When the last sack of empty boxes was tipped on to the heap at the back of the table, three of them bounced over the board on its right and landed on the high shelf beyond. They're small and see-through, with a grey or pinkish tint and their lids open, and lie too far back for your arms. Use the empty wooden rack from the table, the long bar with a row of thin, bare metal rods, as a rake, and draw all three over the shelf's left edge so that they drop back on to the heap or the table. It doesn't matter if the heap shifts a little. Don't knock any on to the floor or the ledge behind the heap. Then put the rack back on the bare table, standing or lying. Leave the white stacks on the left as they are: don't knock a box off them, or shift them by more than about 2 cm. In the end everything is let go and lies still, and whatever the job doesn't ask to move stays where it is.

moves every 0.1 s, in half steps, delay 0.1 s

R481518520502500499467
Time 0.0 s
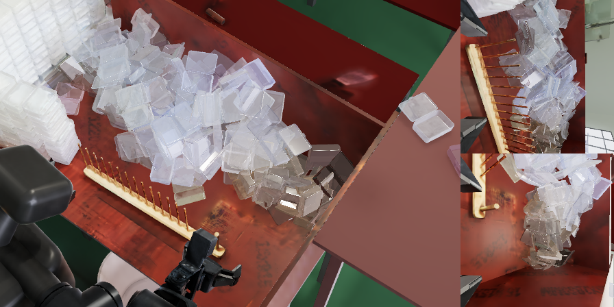C556 R498818392548557567582498443107e434814297 L395824449574532559562501422107e294775364

R465536539502500499467
R429560557502496503474
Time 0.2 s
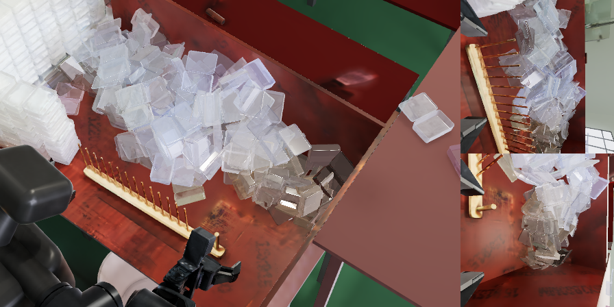C556 R498818393549555567582497442101e433814297 L395824449574532559562501422107e294775364

R413566569504494502492e490490475
R394570568502494503500e495492480
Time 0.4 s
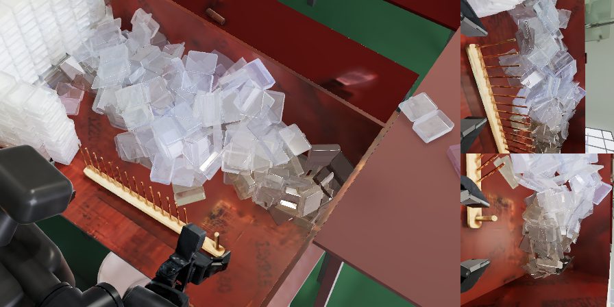C556 R493823398550554568582497442075e430814296 L395824449574532559562501422107e294775364

R389568564501494502500
R394554564502496503500
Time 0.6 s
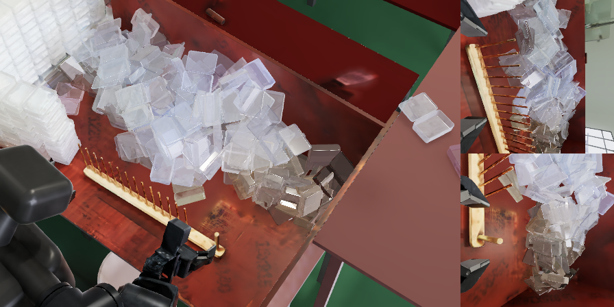C556 R481831407549552569582498443075e430813294 L395824449574532559562501422107e294775364

R402544559500496504500
R430526554e505512529
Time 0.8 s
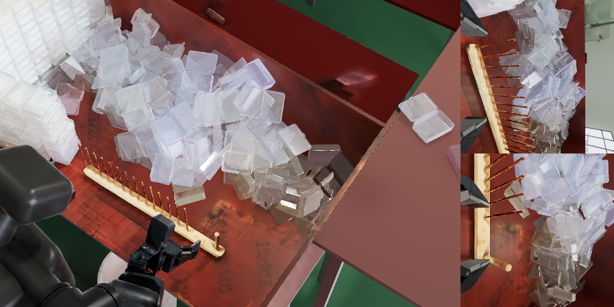C556 R471836413548553570583499444075e428813295 L395824449574532559562501422107e294775364

R450518550e520514530
R480508530
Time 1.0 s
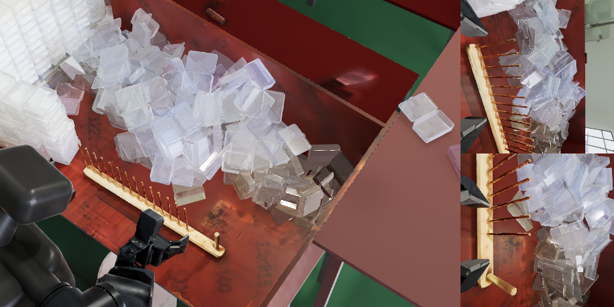C556 R465839417547553570583500444075e428814298 L395824449574532559562501422107e294775364

R494502513
hold
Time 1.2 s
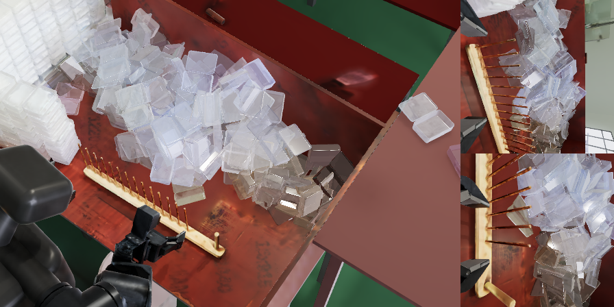C556 R463839420547553571583500445075e429815300 L395824449574532559562501422107e294775364

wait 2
R505530525
R509562548
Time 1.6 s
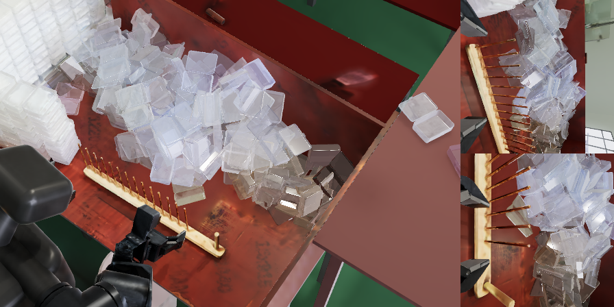C556 R463839420547553571583500445075e429815300 L395824449574532559562501422107e294775364

R513562543
R516542532e541508523
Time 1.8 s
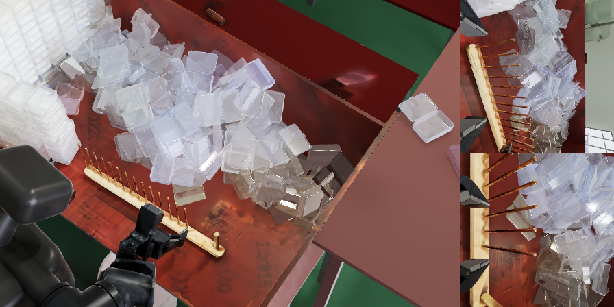C556 R464847425547553571583500445075e431816304 L395824449574532559562501422107e294775364

R516528523e546506515
R517524518
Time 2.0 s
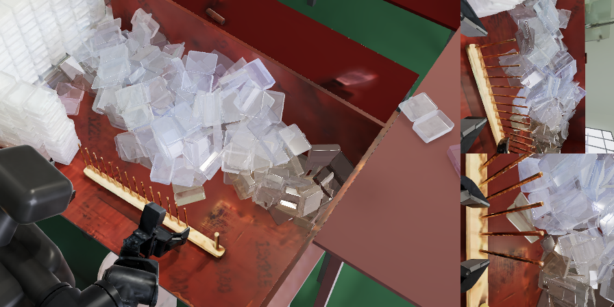C556 R465851428547553571583501444075e433817306 L395824449574532559562501422107e294775364

R508514509501500497460
R504504502500500500460
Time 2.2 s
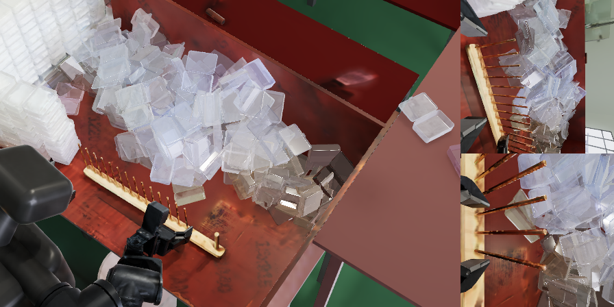C556 R467853430547553571583500444070e436817307 L395824449574532559562501422107e294775364

R500500500500498500460
R502500499500500500460
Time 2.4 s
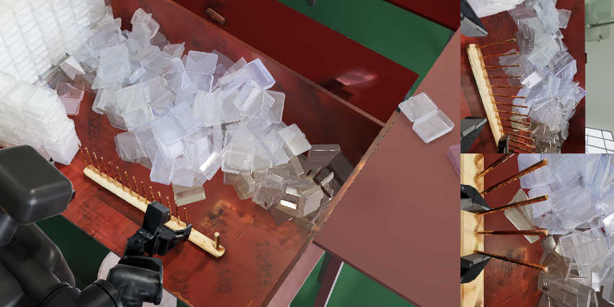C556 R467853430547553571583500445061e436817308 L395824449574532559562501422107e294775364

R502500499500500500460
R502500499500500500460
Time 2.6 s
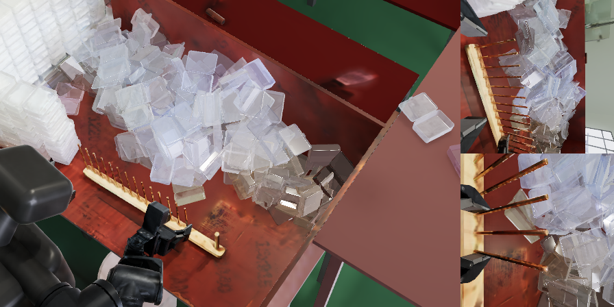C556 R467853430547553571583500445061e436817307 L395824449574532559562501422107e294775364

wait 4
R502476499
R502454499501498497490
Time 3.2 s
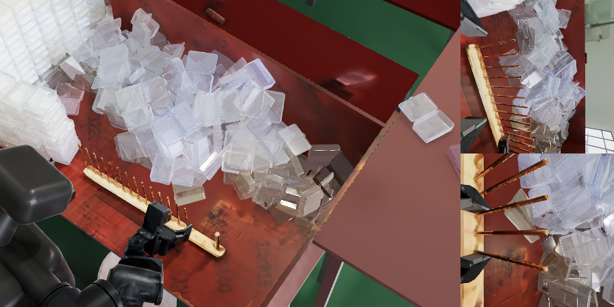C556 R467853430547553571583500445061e436817307 L395824449574532559562501422107e294775364

R521410497506494487490
R538380494510488478490e568490482
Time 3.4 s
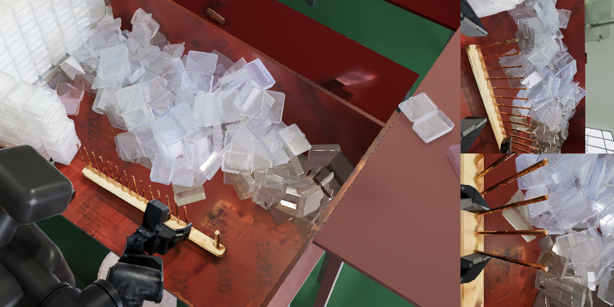C556 R467848429547553571584498446061e438817307 L395824449574532559562501422107e294775364

R552360493512486472490e583488484
R553358492510486469490
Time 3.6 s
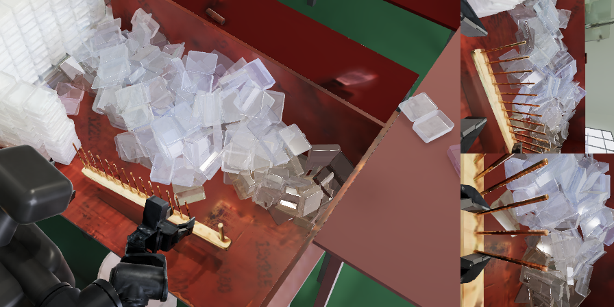C556 R471836428547547574586493450061e444816305 L395824449574532559562501422107e294775364

R553356495510486469490
R554356497510486469490
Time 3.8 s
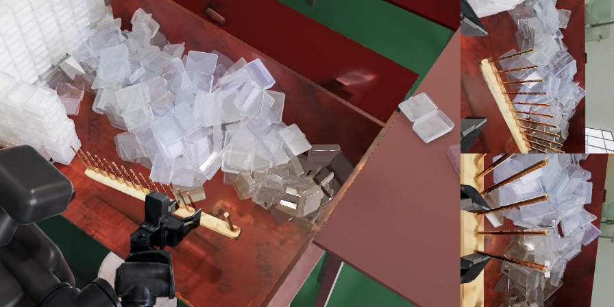C556 R475827427548543577587488453061e450815304 L395824449574532559562501422107e294775364

R555354498510488466490
R557354499510490466490
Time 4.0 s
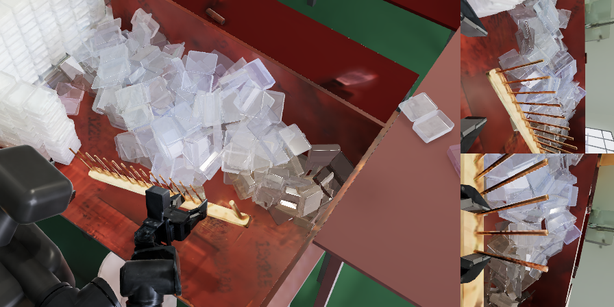C556 R481811426547535581588478458061e459813305 L395824449574532559562501422107e294775364

R556354500508492465490
R558352501509494464490
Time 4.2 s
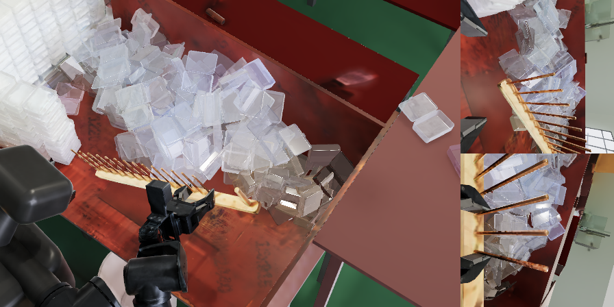C556 R486799426547529583587469462061e466810307 L395824449574532559562501422107e294775364

R556348505508494463490
R559352503506494462490
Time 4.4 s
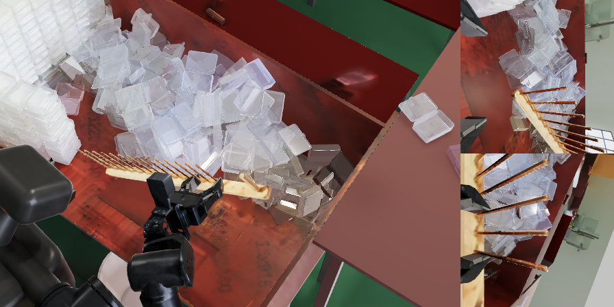C556 R491786426548522585584460463061e474807311 L395824449574532559562501422107e294775364

R561348506507496461490
R563350505506498459490
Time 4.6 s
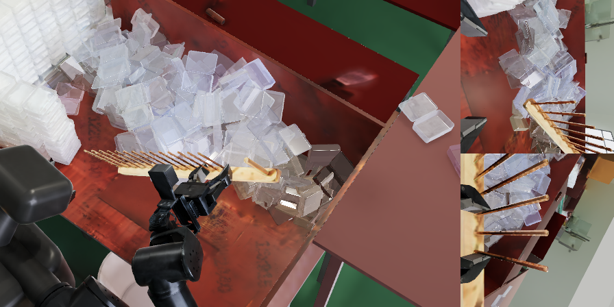C556 R495776426547518586581452466061e481803314 L395824449574532559562501422107e294775364

R562354508505498458490e597392508
R565354509504502456490e589378495
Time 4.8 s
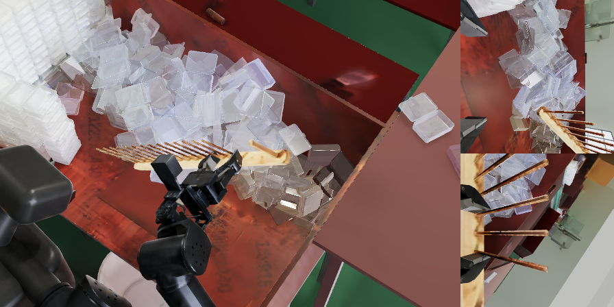C556 R502760427547509588573440466061e492793317 L395824449574532559562501422107e294775364

R568356509502504455490
R567356512501504453490
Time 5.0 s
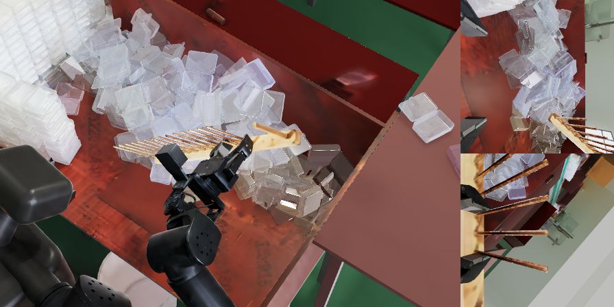C556 R508748428548502588564431467061e500781316 L395824449574532559562501422107e294775364

R572358512500506452490
R573362514499508450490
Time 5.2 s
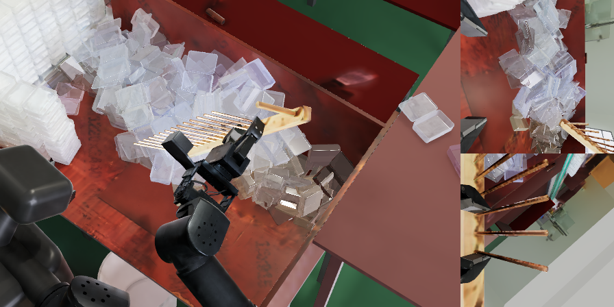C556 R514735430548495587552421467061e506769314 L395824449574532559562501422107e294775364

R576366516499510447490
R579370517498512445490
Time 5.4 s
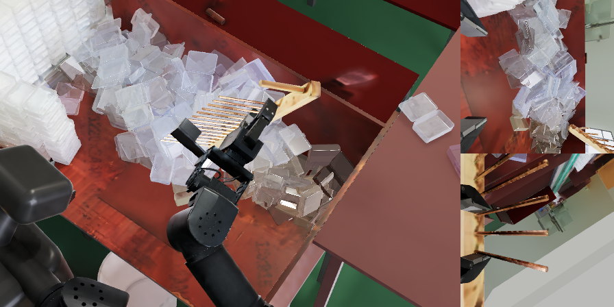C556 R519726431549490587542415467061e508761313 L395824449574532559562501422107e294775364

R580384518495514447490
R577392518496516449490
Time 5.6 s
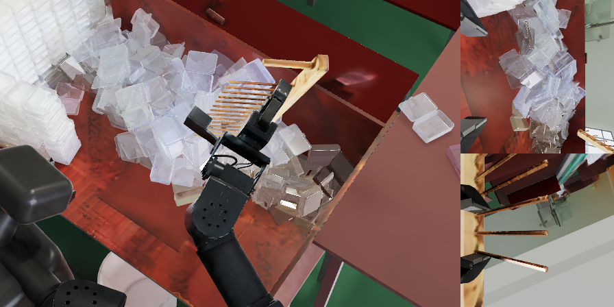C556 R529712434549481585519407468061e510752313 L395824449574532559562501422107e294775364

R576408519496516449490
R573420518495514452490
